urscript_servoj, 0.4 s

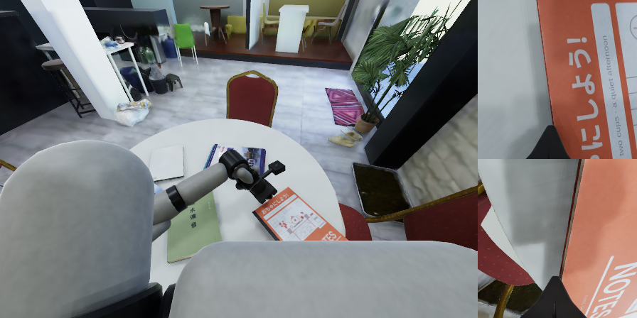R joints -37 91 -121 -140 -78 46 -24, 175 -207 49, 40 0 -92, 72 62 31, 0. L joints -18 32 -48 -120 33 67 -11, 391 -51 48, 6 -54 -84, -86 -46 23, 0. Torso joints 580. Base. Camera 64 60 590, 69 0 -72, 0 -100 0
servoj([-0.6511, 1.5915, -2.1104, -2.4393, -1.3538, 0.8072, -0.4274]) # right
rq_move(255) # right
servoj([-0.3055, 0.5527, -0.8455, -2.1005, 0.5745, 1.1695, -0.1959]) # left
rq_move(255) # left
set_torso([0.580])
set_base([0.000, 0.000, 0.0000])

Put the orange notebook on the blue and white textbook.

servoj([-0.6879, 1.5749, -2.0478, -2.4423, -1.3340, 0.7305, -0.4750]) # right
servoj([-0.3037, 0.5724, -0.7924, -2.1001, 0.5993, 1.1695, -0.1962]) # left
set_base([0.000, 0.000, 0.0005])
